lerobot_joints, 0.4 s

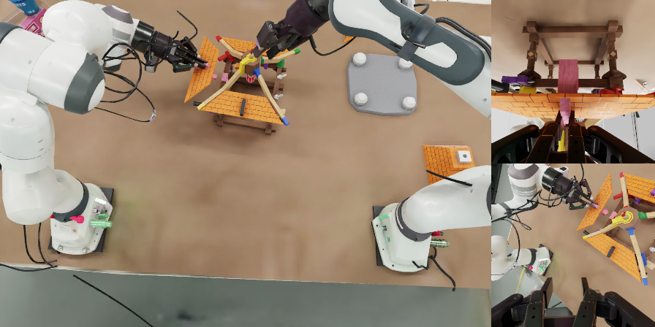R joints 25 -17 20 -115 40 116 7, 290 -32 491, -11 59 -80, 41 -71 -58, 43. L joints -74 25 60 -130 -94 97 -39, 452 158 205, -13 -90 -41, 99 -14 -1, 11. Camera -262 -6 1205, 35 0 -94, 5 -100 2
{"right_j1.pos": 25.0, "right_j2.pos": -17.4, "right_j3.pos": 19.7, "right_j4.pos": -115.4, "right_j5.pos": 40.3, "right_j6.pos": 116.2, "right_j7.pos": 6.7, "right_grip.pos": 49, "left_j1.pos": -73.5, "left_j2.pos": 25.1, "left_j3.pos": 59.7, "left_j4.pos": -129.5, "left_j5.pos": -93.8, "left_j6.pos": 96.8, "left_j7.pos": -39.5, "left_grip.pos": 12}

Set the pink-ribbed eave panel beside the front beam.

{"right_j1.pos": 25.0, "right_j2.pos": -17.4, "right_j3.pos": 19.7, "right_j4.pos": -115.4, "right_j5.pos": 40.3, "right_j6.pos": 116.2, "right_j7.pos": 6.7, "right_grip.pos": 50, "left_j1.pos": -72.8, "left_j2.pos": 25.1, "left_j3.pos": 57.7, "left_j4.pos": -128.8, "left_j5.pos": -94.8, "left_j6.pos": 98.4, "left_j7.pos": -39.8, "left_grip.pos": 0}
